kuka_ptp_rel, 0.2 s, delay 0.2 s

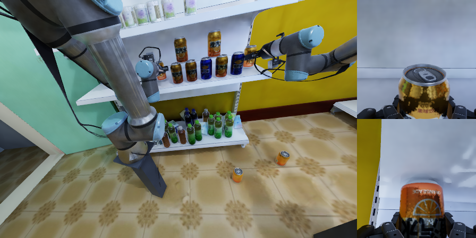R joints 107 -62 108 -204 -70 -8, 645 -52 770, 73 59 -34, -63 78 0, 67. L joints -75 -85 -153 40 92 -180, 474 485 780, 91 28 -30, 30 -96 0, 67. Camera -261 41 997, 70 37 -61, 34 -92 -17

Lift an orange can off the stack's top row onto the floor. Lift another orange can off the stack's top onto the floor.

R: GRIP(80.1)
L: GRIP(79.7)
